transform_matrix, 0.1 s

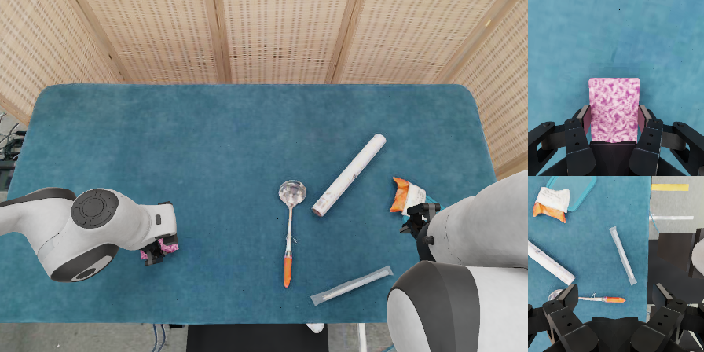R 329 -243 322, 1 -1 -100, -100 -5 -1, 85. L 377 273 39, 2 -2 -100, -96 -29 -1, 53. Camera 243 -3 873, 37 2 -93, 6 -100 0
right matrix: 0.045 -0.999 0.009 0.329 -0.999 -0.046 -0.010 -0.243 0.011 -0.009 -1.000 0.322; gripper: 0.085
left matrix: 0.291 -0.957 0.018 0.377 -0.956 -0.291 -0.020 0.273 0.025 -0.011 -1.000 0.039; gripper: 0.053

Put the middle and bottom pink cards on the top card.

left matrix: 0.290 -0.957 0.003 0.374 -0.957 -0.290 -0.006 0.289 0.007 -0.001 -1.000 0.036; gripper: 0.044
